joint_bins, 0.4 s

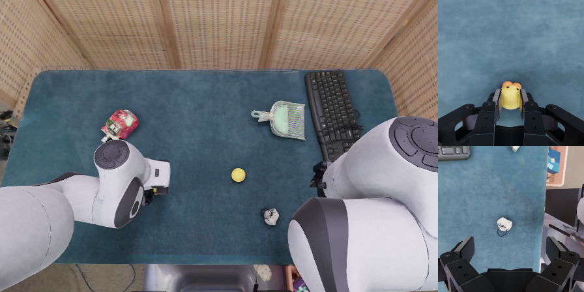R joints 1 -39 0 -155 -1 112 46, 319 -247 283, -6 -2 -100, -100 -1 6, 85. L joints -4 11 -5 -152 2 163 34, 411 179 30, -1 0 -100, -100 0 1, 21. Camera 243 -35 847, 36 0 -93, -1 -100 0

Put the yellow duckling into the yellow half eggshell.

128 128 128 128 128 128 128 255 128 110 123 130 123 108 128 0
